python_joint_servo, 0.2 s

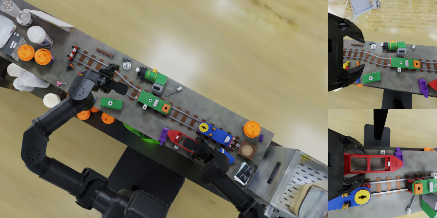R joints -96 -44 92 -122 -51 68 42, 388 -84 31, -3 25 -97, 100 4 -2, 68. L joints 7 122 9 -106 38 25 -60, 473 440 188, 25 -1 -97, -96 -14 -25, 82. Camera 389 102 1438, 6 4 -100, 52 -85 0
right.servo_j([-1.669, -0.770, 1.600, -2.127, -0.888, 1.183, 0.727])
right.gripper.move(0.068)
left.servo_j([0.121, 2.136, 0.149, -1.842, 0.665, 0.435, -1.055])
left.gripper.move(0.082)

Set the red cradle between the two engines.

right.servo_j([-1.773, -0.771, 1.674, -2.117, -0.776, 1.066, 0.913])
right.gripper.move(0.027)
